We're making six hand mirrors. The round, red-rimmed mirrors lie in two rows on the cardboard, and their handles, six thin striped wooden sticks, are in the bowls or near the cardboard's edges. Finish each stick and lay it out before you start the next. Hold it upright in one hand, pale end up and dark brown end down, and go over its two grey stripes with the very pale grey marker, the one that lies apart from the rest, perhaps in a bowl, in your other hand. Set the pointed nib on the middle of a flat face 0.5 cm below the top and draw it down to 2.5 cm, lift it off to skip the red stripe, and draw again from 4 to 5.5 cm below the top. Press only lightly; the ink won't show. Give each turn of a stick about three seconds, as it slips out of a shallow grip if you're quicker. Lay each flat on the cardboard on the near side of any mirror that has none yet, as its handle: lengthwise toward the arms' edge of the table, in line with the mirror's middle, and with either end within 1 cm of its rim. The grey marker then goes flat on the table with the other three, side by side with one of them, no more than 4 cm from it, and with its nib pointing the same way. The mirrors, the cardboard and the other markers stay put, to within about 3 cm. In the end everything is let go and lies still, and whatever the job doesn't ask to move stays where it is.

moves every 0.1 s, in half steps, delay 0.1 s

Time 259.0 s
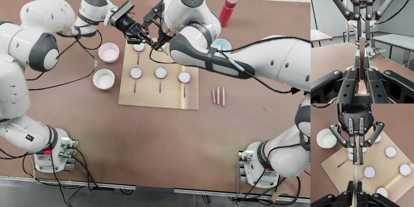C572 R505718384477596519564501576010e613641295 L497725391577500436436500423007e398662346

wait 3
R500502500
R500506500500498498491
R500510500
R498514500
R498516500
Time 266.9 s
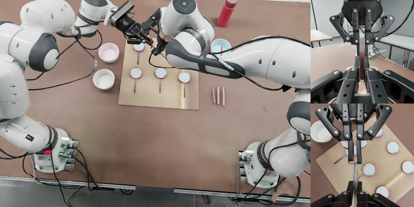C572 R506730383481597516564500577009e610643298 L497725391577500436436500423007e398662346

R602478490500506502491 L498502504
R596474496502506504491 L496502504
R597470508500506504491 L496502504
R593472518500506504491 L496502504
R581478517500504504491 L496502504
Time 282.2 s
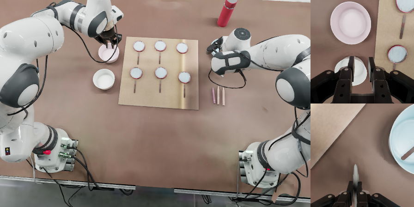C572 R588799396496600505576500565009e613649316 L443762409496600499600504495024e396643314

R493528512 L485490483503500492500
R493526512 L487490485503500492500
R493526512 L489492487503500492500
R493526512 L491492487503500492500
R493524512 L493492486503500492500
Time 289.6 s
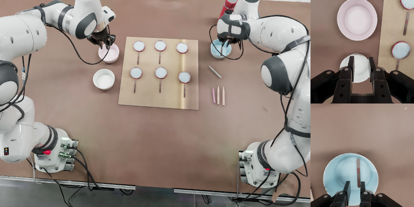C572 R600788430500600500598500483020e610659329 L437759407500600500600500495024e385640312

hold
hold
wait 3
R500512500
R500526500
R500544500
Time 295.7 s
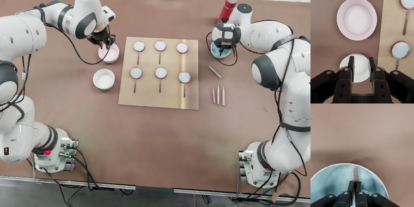C572 R600804432499600501598501482007e607667335 L438759406500600500600500495024e385640312

R482348465
R456344441
R439388418
R432434402496502494493
R438472398496502494493
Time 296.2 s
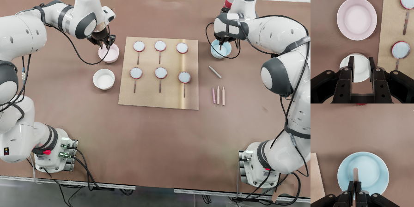C572 R592784429497600502599503483007e609658326 L437759406500600500600500495024e385640312

R461488416496504494493
R465492426500504494493
R464488430502504494493
R453486425502502494493
R460480434
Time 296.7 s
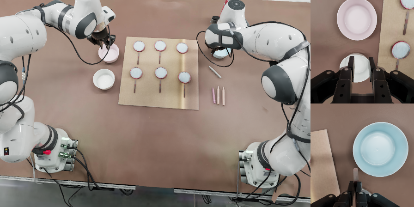C572 R580786416498600499598501483007e606654320 L437759406500600500600500495024e385640312

R454480431
R451480429
R445482423
R456480433
R454480431
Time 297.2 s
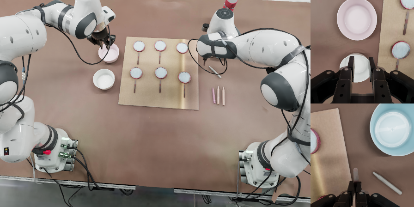C572 R569787406499600499599501483007e604653316 L437759406500600500600500495024e385640312

R454482431
R447484425
R458482434
R456482433
R454482433
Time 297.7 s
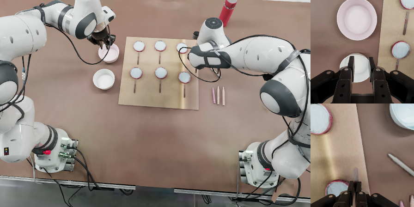C572 R558789396499600499599500483007e601652312 L437759406500600500600500495024e385640312

R447482427
R458482436
R456482435
R454482435
R447484429
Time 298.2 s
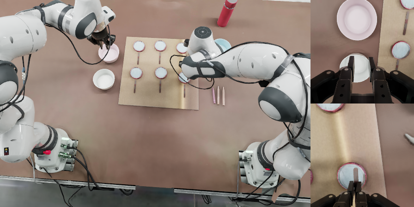C572 R546790386499600499599500483007e598651308 L437759406500600500600500495024e385640312

R460482440
R458484438
R456486437
R450490433
R460488442
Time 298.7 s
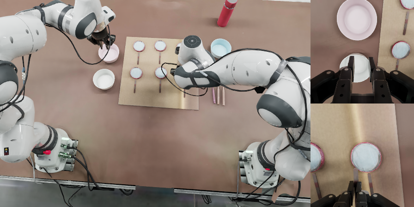C572 R535791375499600498599501483007e596652305 L437759406500600500600500495024e385640312

R463506448
R467520456
R470530462504502498493
R478528471504504496493
R487530481504504496493
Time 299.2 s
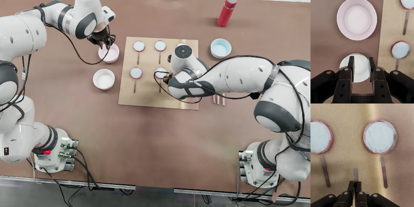C572 R527795366499600499599501483007e592653303 L437759406500600500600500495024e385640312

R493526490
R494522496
R494518498
R492514499
R492510497
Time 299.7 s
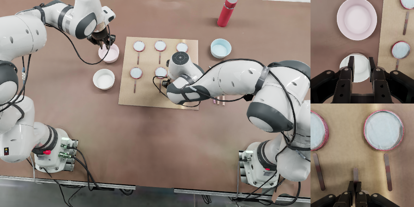C572 R526802364500600499599499483007e589656304 L437759406500600500600500495024e385640312

R492510499
R492506499
R492504499
R490504499
R490500499
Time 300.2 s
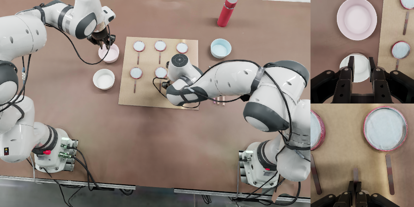C572 R526805364501600500599499483007e587657305 L437759406500600500600500495024e385640312

R490496499
R492496499
R492496499
R494496498
R496496498
R498496498
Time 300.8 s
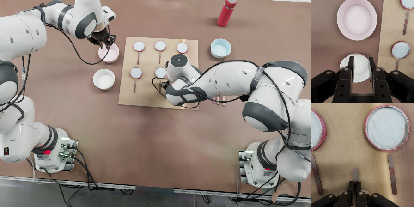C572 R525805364500600500598500482007e586658305 L437759406500600500600500495024e385640312

R500496498
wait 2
R504498500
R504498500
R504498500
R504498500
R504498500
R504498500
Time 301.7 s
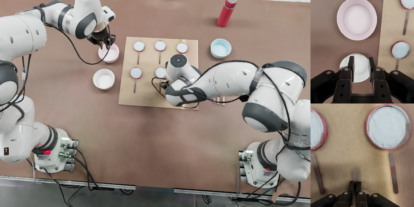C572 R525805364500600500598500481007e586658304 L437759406500600500600500495024e385640312

hold
hold
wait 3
R502498498500500500540
R500498498500500502540
R500498500500500502540
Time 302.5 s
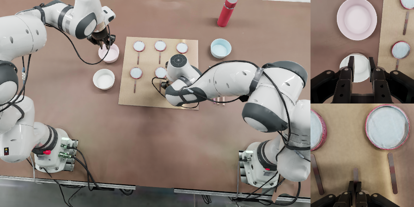C572 R525805364501600500598499481013e586658304 L437759406500600500600500495024e385640312

R500498500500500502530
R500498500500500502518
R500498500500500500507
hold
hold
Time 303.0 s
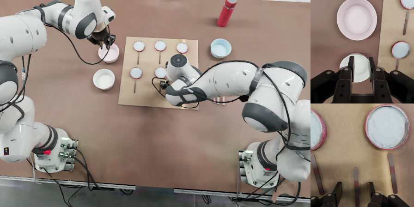C572 R525805364500600500598500481050e586658304 L437759406500600500600500495024e385640312

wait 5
R502494500
R502490498
R502468498
R504446498
R512414501500490500500
R522388505502482500500
R547398517502474500500
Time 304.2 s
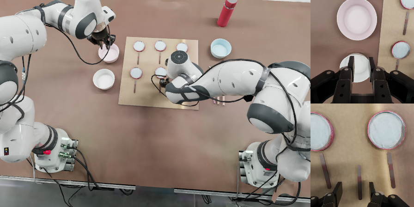C572 R524797365499600500598501482050e590654303 L437759406500600500600500495024e385640312

R572420526502472500500
R586446533502470498500
R597474540504470498500
R597490544504470498500
R597498548504470498500
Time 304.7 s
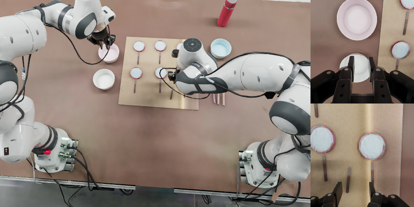C572 R535783370498600500600502498050e601647300 L437759406500600500600500495024e385640312

R568500538504476498500
R567500540506476498500
R567498542506474500500
R577498549506472500500
R563498540506478500500
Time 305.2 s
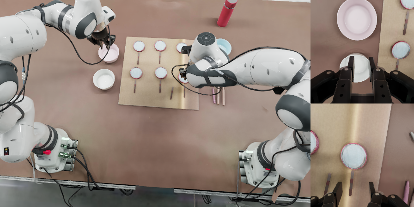C572 R548784376498600500599502511050e606645301 L437759406500600500600500495024e385640312

R567496542506478500500
R571496544506474502500
R581496549506472502500
R565496540506478500500
R565494542506478502500
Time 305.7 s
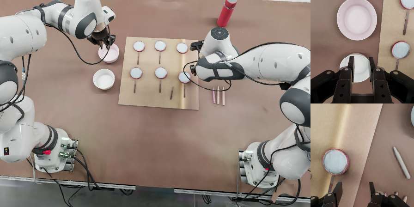C572 R563784384498600501596502527050e610644303 L437759406500600500600500495024e385640312

R565494542506476502500
R575496547506474502500
R560496538506480502500
R556498537504480502500
R548498531504478502500
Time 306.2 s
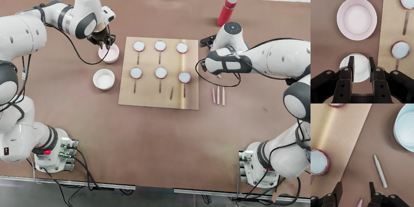C572 R575784391498600502592501539050e613644305 L437759406500600500600500495024e385640312

R544498531504476502500
R540500530504480502500
R534502528504480502500
R526504524506480502500
R521506523506480502500
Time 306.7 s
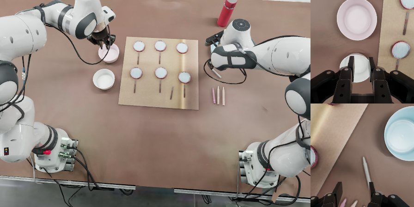C572 R583784395497600503586501551050e615644306 L438759406500600500600500495024e385640312

R519506521504482502500
R515506517504484502500
R513512517504482502500
R509518515504480502500
R507520516504482502500
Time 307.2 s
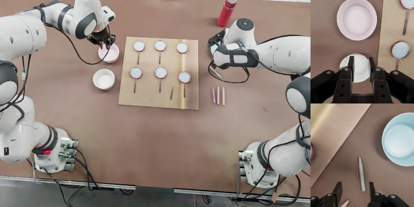C572 R586784396496600504580501560050e616644307 L438759406500600500600500495024e385640312

R503518514504488502500
R501516516504494500500
R499514514
R497514516
R499514516
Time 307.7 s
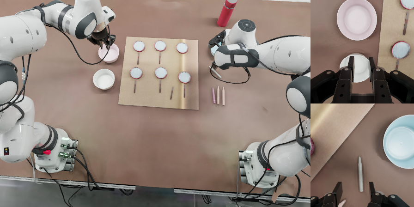C572 R587785396495600505577501564050e616644307 L438759406500600500600500495024e385640312

R499512516
R501512514
R501510512
R499504510
R499500508
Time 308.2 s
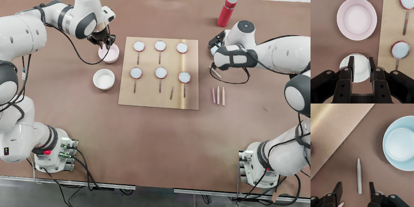C572 R587787397496600506576500564050e616645308 L438759406500600500600500495024e385640312

R496498506
R498496502
hold
hold
hold
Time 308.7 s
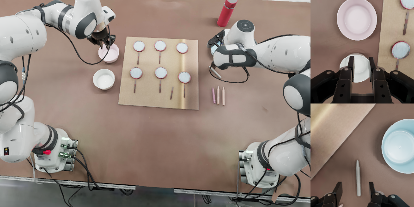C572 R587786398496600506576499565050e615645309 L438759406500600500600500495024e385640312

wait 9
R500514500
R500530500
R500546500
R500560502
R500568506
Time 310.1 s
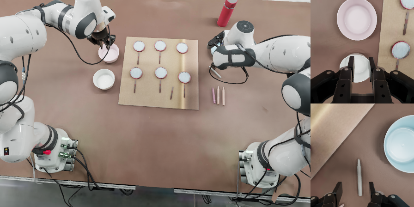C572 R587789397495600505576501564050e614646310 L438759406500600500600500495024e385640312

R502568508
R500552508
R501544510
R499536512
R499534514
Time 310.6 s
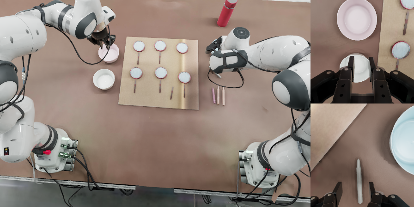C572 R587798396496600504576501564050e610649315 L438759406500600500600500495024e385640312

R499530514
R499530514
R499530512
R499528512
R499526512
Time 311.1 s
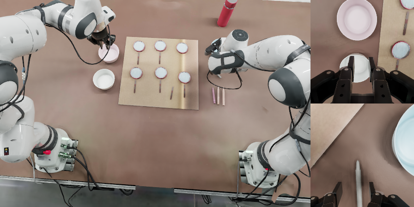C572 R587802396496600504576501564050e609651318 L438759406500600500600500495024e385640312

R499524512
R499518512
R499514512
R499512512
R499510512
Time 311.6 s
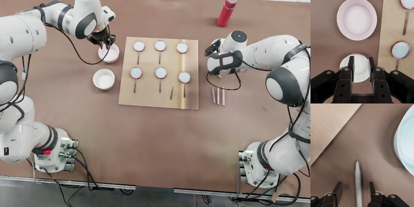C572 R587805397496600504576501564050e608653319 L438759406500600500600500495024e385640312

R500510508
R500508506
R500504502
hold
hold
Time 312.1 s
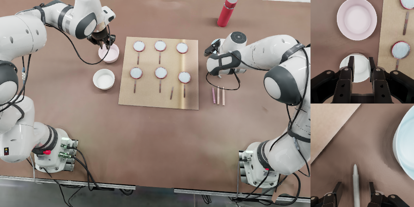C572 R587806398496600506576500565050e607654320 L438759406500600500600500495024e385640312

hold
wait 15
R500498498500498500460 L513504491
R500498498500498500460 L527508484500502500500
R500498498500500500460 L554514471500504498500
R500498498500500500467 L576520461
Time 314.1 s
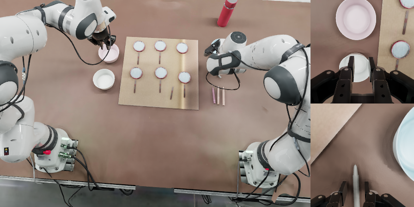C572 R587806398496600506576499565026e607654320 L439760406500600500600500494024e386640312

R500498498500500500482 L570520464
R502498498500500500491 L574526463500500500500
R502500498498500500491 L576530465
R502500498498500500491 L584532463
L588534460500498500500
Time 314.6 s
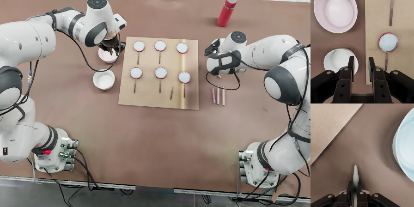C572 R587806398496600506576499565009e607654320 L451762398501600500600499491024e389640311

L592534462
L592532466500498502500
R502496498 L592530468502498502500
R502492498 L594530468
R502490500 L594532468502500502500
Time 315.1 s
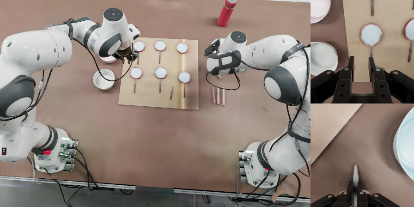C572 R587806398496600505576500565009e608654320 L467767389502600500599498489024e398642309

R502476500 L594534466
R504462500 L594534466
R504452500 L594534466e570532496
R506432500502500500491 L594536466500498502500e568534496
R506418500504500500491 L596536464
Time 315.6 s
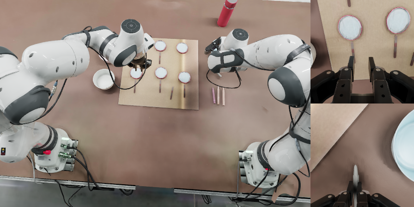C572 R586801398494600505576502565009e610651317 L483771381502600501599498487024e407646307

R506410496 L592538468498498500500
R504404494506502500491 L592538468
R501402492506502500491 L592540468498498500500
R500402492506502500491 L592542466
R496404492 L594542462498500502500
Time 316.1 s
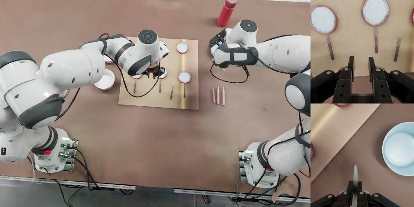C572 R586784399491599507575502566009e617644308 L499775373503600502599497486024e416651305

R492404495506502500491 L594542460
R490406499506502500491 L594542458
R482408501506504500491 L593548456498498502500
R478408501506504500491 L591552454
R472410504506504500491 L587556454496500504500
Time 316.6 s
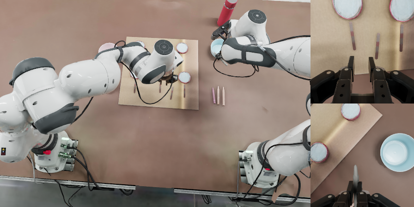C572 R584766398489599510575502566009e626639297 L515779366505600503599496484024e425657303

R464408508506504500491 L572566461
R459410513506504498491 L556574468496500504500
R455412517506504498491 L543578475496500504500
R449416517506504498491 L529572484
R443418520508504498491 L521564491
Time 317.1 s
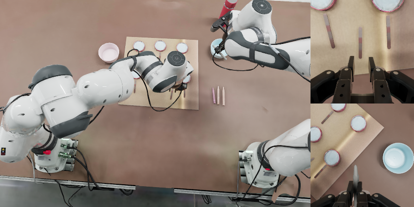C572 R577749397486598512575503566009e631637289 L525788360504600503598497482024e433665302

R441422520508504498491 L516558495
R439422520506504498491 L512550495496500498500e521530515
R437422520506504498491 L510546495e517526517
R437424522506504498491 L508542496
R435424522508504498491 L504534498
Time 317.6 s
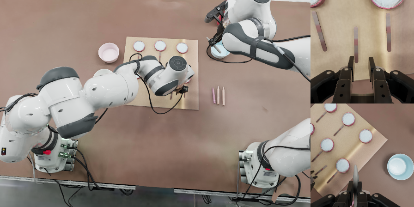C572 R567735398483597515575503566009e632637287 L527795359504600503598496482024e436669303

R437428522508504498491 L504528498
R443434520506506498491 L504524496
R455448519506506496491 L504524496
R463458520506506496491 L504524496
R467466522506506496491 L504524496
